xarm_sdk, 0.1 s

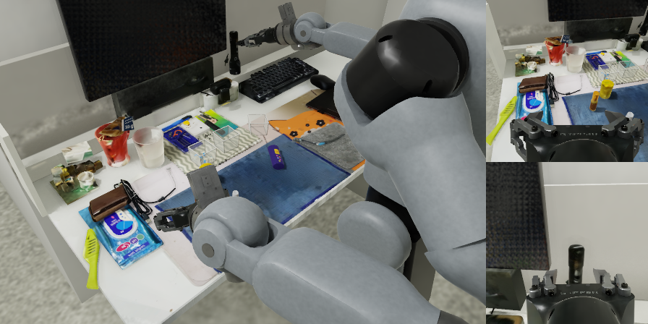R 796 -302 201, 92 8 -38, 9 -100 1, 60. L 300 333 188, 78 -24 -57, -27 -96 3, 102. Camera -167 614 750, 55 -53 -65, -69 -73 0
right.set_servo_cartesian([796.2, -301.7, 201.1, 178.3, -67.9, 6.7])
right.set_gripper_position(504)
left.set_servo_cartesian([300.0, 333.4, 188.2, 177.1, -55.0, -13.4])
left.set_gripper_position(850)

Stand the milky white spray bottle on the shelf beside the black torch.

right.set_servo_cartesian([795.5, -300.3, 200.9, 178.0, -68.0, 7.2])
right.set_gripper_position(508)
